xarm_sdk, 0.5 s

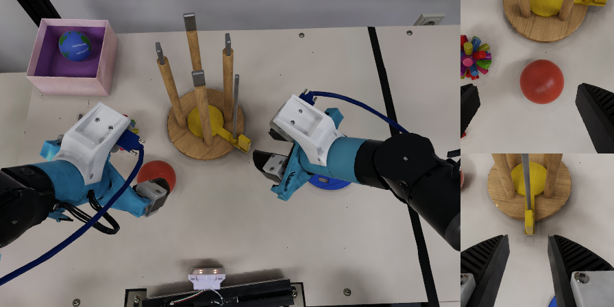R 314 -111 99, 42 52 -74, 79 -62 1, 40. L 272 117 124, 39 -24 -89, -55 -83 -2, 94. Camera 118 -34 622, 33 -2 -94, -4 -100 1
right.set_servo_cartesian([313.9, -111.1, 99.5, 179.5, -42.1, 52.1])
right.set_gripper_position(355)
left.set_servo_cartesian([272.1, 117.2, 124.1, -178.9, -27.5, -33.9])
left.set_gripper_position(843)

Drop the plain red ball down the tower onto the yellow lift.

right.set_servo_cartesian([313.9, -111.2, 99.4, 179.5, -42.0, 52.1])
right.set_gripper_position(358)
left.set_servo_cartesian([265.9, 108.1, 118.5, -179.8, -28.6, -33.5])
left.set_gripper_position(848)
